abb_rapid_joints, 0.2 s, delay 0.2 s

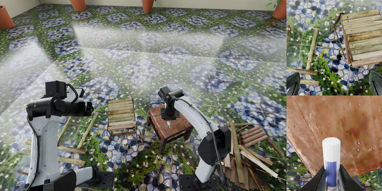R joints 28 105 98 -81 2 23, 312 -131 308, 5 -1 -100, 8 -100 2, 17. L joints 12 76 99 -83 6 10, 276 332 464, 50 0 -87, 1 -100 1, 98. Camera -50 -5 1002, 62 4 -79, 3 -100 -2
T_ROB_R: MoveAbsJ [27.7,105.4,98.3,-80.7,1.9,23.2], vmax, fine, tool0;
T_ROB_R: g_MoveTo 16.6;
T_ROB_L: MoveAbsJ [12.4,76.4,99.3,-83.5,6.3,10.4], vmax, fine, tool0;
T_ROB_L: g_MoveTo 98.2;

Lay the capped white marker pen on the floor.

T_ROB_R: MoveAbsJ [27.6,105.5,99.2,-81.2,1.6,23.1], vmax, fine, tool0;
T_ROB_R: g_MoveTo 0.2;
